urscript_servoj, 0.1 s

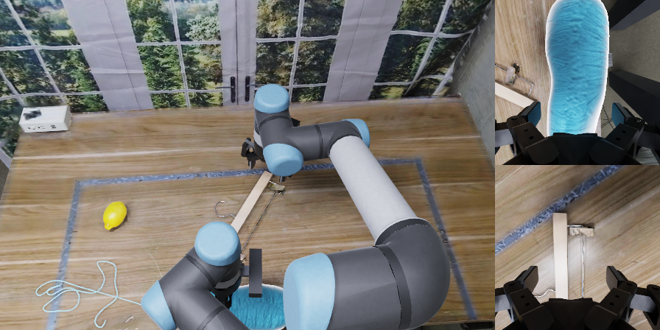R joints -175 -57 78 -112 -90 38, 682 -53 132, -1 0 -100, -54 -84 0, 82. L joints -227 -99 129 -120 -90 48, 353 73 149, 0 0 -100, -100 9 0, 85. Camera 42 46 1131, 55 -4 -83, -7 -100 0
servoj([-3.0514, -0.9876, 1.3678, -1.9472, -1.5678, 0.6618]) # right
rq_move(8) # right
servoj([-3.9590, -1.7345, 2.2575, -2.0966, -1.5687, 0.8429]) # left
rq_move(0) # left

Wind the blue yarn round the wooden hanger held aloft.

servoj([-3.0422, -0.9620, 1.3648, -1.9712, -1.5679, 0.6631]) # right
rq_move(123) # right
servoj([-3.9626, -1.7118, 2.2623, -2.1227, -1.5686, 0.8399]) # left
